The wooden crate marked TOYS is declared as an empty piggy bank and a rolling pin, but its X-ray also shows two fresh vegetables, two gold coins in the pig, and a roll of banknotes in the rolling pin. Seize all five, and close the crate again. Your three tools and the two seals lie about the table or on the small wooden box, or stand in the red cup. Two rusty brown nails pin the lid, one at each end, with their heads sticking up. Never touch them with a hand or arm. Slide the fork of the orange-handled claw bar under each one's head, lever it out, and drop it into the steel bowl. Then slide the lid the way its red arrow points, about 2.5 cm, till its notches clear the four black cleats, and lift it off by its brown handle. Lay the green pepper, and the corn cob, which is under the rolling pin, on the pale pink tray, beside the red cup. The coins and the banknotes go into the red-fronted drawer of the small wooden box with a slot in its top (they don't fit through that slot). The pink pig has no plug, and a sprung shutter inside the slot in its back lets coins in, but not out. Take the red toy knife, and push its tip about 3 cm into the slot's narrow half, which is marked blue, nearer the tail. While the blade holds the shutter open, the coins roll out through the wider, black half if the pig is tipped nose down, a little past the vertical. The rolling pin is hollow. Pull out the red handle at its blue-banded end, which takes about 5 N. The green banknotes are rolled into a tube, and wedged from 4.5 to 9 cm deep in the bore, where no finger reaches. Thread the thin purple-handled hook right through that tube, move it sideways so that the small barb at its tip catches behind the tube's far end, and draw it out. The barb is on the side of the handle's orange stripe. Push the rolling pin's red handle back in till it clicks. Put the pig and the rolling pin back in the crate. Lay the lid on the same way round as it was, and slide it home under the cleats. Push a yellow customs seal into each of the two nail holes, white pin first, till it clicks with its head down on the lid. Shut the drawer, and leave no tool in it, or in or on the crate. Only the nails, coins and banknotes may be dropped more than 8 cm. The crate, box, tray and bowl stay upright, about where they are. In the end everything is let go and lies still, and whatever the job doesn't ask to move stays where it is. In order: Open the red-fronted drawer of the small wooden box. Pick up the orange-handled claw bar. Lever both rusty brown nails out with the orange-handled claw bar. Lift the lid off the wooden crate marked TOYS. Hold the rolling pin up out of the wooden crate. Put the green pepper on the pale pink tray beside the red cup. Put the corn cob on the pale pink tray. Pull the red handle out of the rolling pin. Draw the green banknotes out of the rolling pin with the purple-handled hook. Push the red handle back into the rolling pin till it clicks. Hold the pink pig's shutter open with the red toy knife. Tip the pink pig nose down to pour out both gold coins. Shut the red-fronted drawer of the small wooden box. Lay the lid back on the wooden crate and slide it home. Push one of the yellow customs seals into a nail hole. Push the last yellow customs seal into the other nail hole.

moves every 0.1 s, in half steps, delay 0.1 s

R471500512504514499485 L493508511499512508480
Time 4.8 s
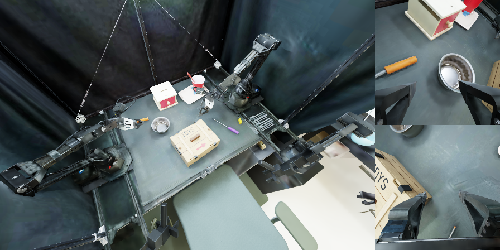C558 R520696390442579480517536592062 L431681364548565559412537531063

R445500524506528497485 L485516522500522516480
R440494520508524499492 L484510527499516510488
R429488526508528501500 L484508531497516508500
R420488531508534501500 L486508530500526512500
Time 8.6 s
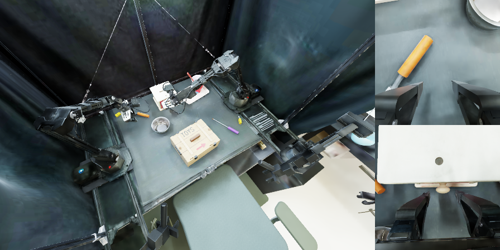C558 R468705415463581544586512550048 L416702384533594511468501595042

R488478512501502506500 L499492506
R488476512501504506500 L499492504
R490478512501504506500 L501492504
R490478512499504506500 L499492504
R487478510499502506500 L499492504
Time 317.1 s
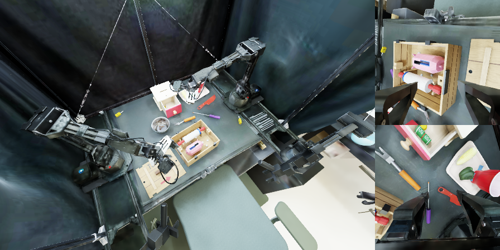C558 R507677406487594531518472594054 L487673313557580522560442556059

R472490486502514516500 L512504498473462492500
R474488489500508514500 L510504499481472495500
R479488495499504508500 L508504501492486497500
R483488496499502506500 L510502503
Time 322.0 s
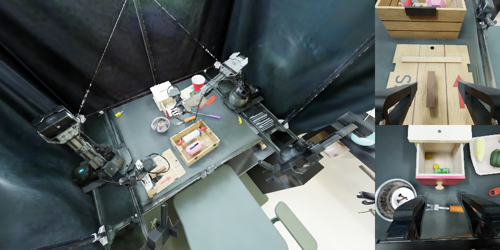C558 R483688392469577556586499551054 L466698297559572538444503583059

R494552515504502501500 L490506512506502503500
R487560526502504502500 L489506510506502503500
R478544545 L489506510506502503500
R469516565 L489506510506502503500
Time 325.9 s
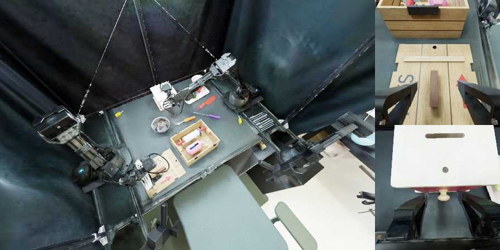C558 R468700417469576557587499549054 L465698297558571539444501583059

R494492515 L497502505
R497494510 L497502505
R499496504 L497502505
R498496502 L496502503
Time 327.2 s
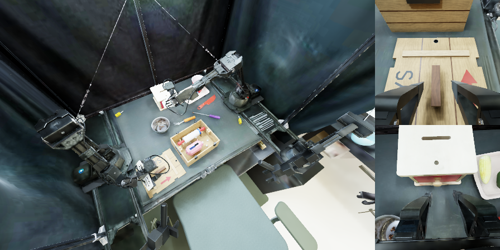C558 R475692412469575558588499547040 L465705298558571539444500583040

R587478472504506499500 L498530502
R591478469504506499500 L497520505
R593480469504506497500 L495510505
R593480471504508497500 L495504505
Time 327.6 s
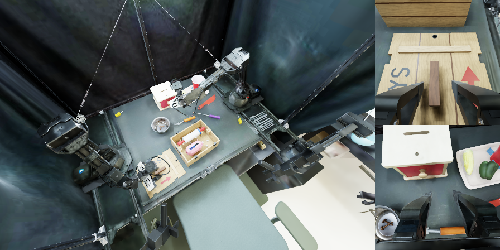C558 R487688409472574562591499542040 L465708298558571539445500583040

R593486473504508497500 L497504505
R597492474504508497500 L497504505
R595494475504506497500 L497502505
R596496476506506497500 L497502505
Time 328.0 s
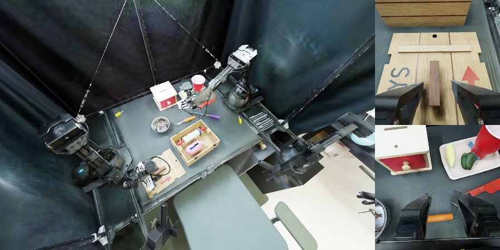C558 R502685406476573564593498537040 L465709298558571539445499583040

R598500476506508497500 L497502505
R598502478506508497500 L497502505
R596504476505508495500 L497502505
R596504478505508495500 L497502505
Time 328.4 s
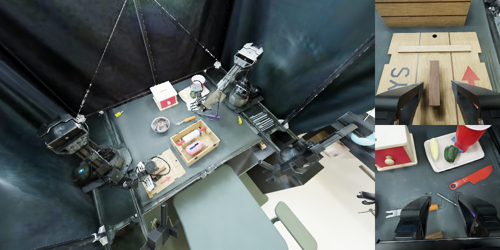C558 R516684402480571567595497531040 L465709298558571539445499583040

R598504480506508497500 L496502503
R598504480506508497500 L496502503
R598506482507506495500
R599506484507508495500
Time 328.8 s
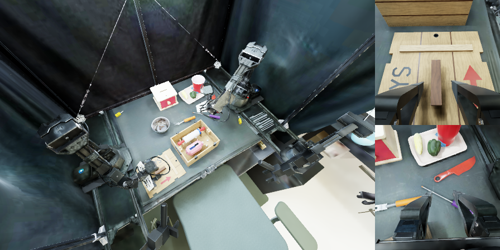C558 R531684399485570569597496525040 L464709298558571540445499583040

R599504484507508495500
R599504484507508495500
R597506486507508495500
R597510486510508497500
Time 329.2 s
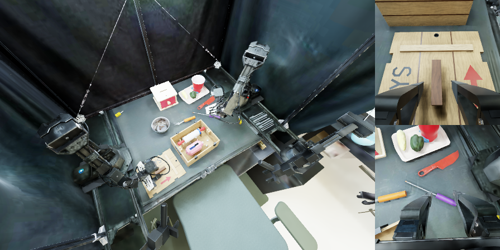C558 R546684395489569572598495519040 L464709298558571540444499583040

R599514486510508497500
R597518488509506495500
R594526491511506494500
R592532493511508494500
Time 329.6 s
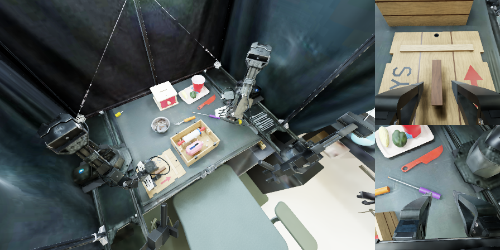C558 R561686391494568573599494514040 L464709298558571540444499583040

R592534493511508494500
R590538493509506495500
R588542496510506497500
R582542497510506497500
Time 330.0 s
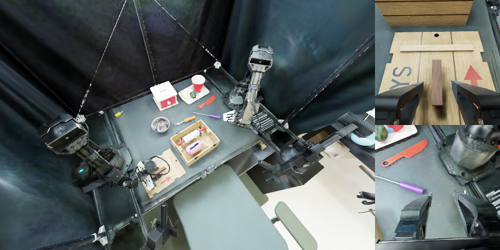C558 R574691388498566575599493508040 L464709298558571540444499583040

R563530501510504497500
R555524502510504497500
R551522503508504497500
R549522503508502497500
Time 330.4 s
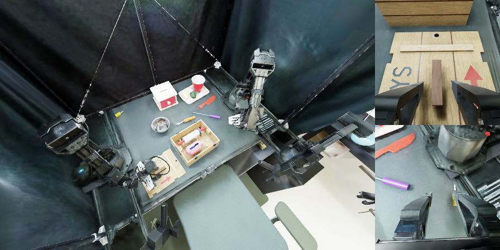C558 R583696386501565576600492505040 L464709298558571540444499583040

R543518504508502497500
R537516505506502499500
R533512505506502499500
R531510504
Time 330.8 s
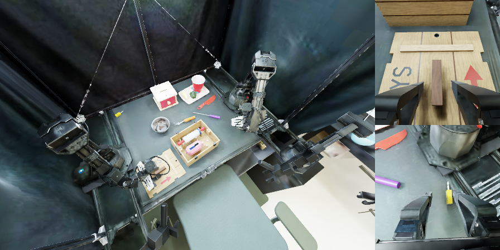C558 R588699385503564577600492503040 L464709298558571540444499583040

R529510504506500499500
R529510504
R529510502504502497500
R523508503
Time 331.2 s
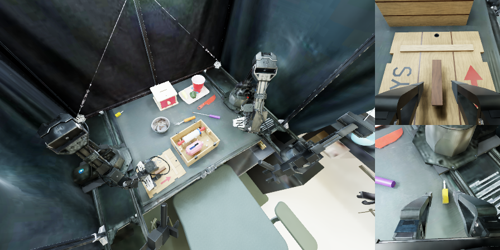C558 R591700385503563577600492502040 L464709298558571540444499583040

R517504506
R515502506
R513502506
R513502506
R513502506
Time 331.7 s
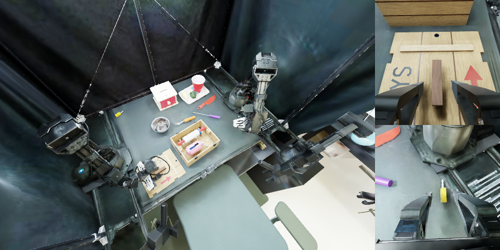C558 R592701385505564577600491502040 L464709299558571540444499583040

R511502507
R507500507
R505500505
R503500506
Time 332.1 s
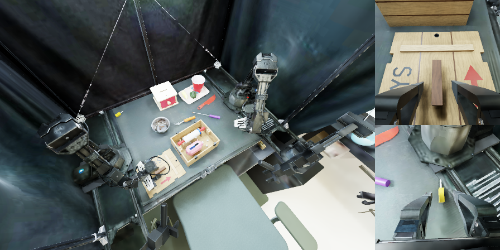C558 R593701385505563577600491502040 L464709299558571540444499583040

R501500506
R501500506
R503500506
R503500506
R501498506
R501498506
R503500506
R501500504
R503500506
R503498506
R501498506
R501500506
R503500504
R503500504
R503498504
R504510512504498501500 L502500500500500500460
R506522515508498501500 L500500500500500500460
R506534515506498501500 L502500500500500500475
R506538513 L500500500500500500487
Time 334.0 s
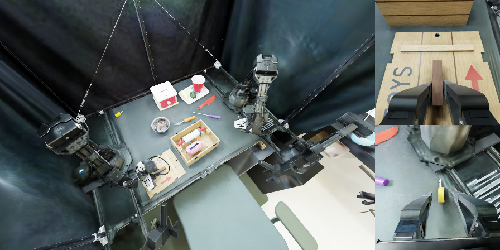C558 R594703385504562578600491502040 L464709299558571540444499583014

R503540508 L500500500500500500487
R503542506 L500500498500502500487
R501528510
R501512510
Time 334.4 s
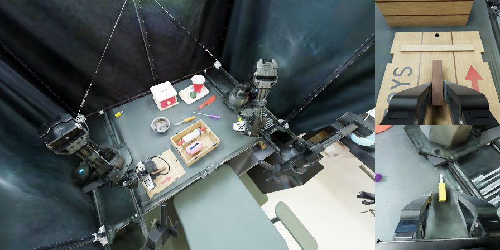C558 R594710385503562579600492502040 L464709299558571540444499583014

R503502510 L505476495498502498490
R501500510 L509452493497500496490
R501502510 L507428493
R501500510 L507414495
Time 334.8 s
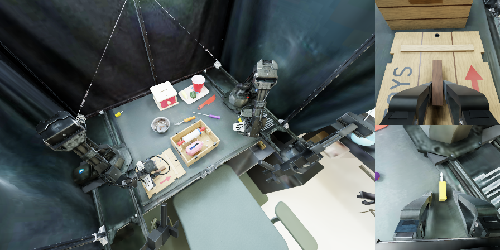C558 R594711385503562579600492502040 L464705299558571540445498583014

R501500510 L507434493
R502500512 L507432491
R501500510 L507422493
R501500510 L507432493
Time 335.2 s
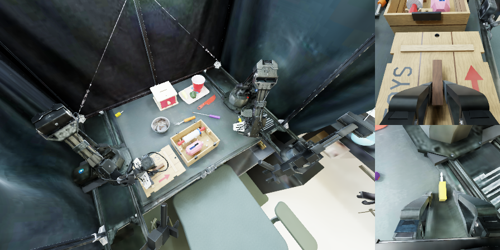C558 R594711385503562578600492502040 L464694299558571540444498583014

R501500510 L514430500
R502500512 L521424507
R502500512 L524422511
R501500508 L540446529
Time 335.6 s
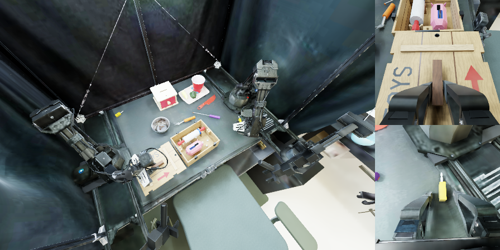C558 R594711385503562579600492502040 L465683300558571539445498584014

R501500506 L558466540498498498490
R501500506 L569478547
R501500506 L573482548
R501500506 L575484546
